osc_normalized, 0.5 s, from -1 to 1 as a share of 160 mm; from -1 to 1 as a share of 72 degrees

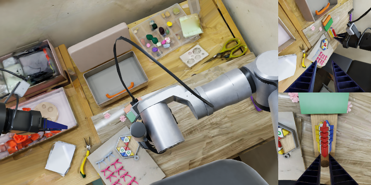R 225 -62 31, 0 -1 -100, 34 -94 1, 19. L 329 196 161, -23 -73 -64, -20 -61 77, 36. Camera 181 19 957, 21 -7 -97, -32 -95 0

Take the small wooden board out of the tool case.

[0.001, -0.002, -0.004, -0.003, 0.001, -0.003, 0.31, 0.000, 0.000, 0.000, 0.000, 0.000, 0.000, 0.32]
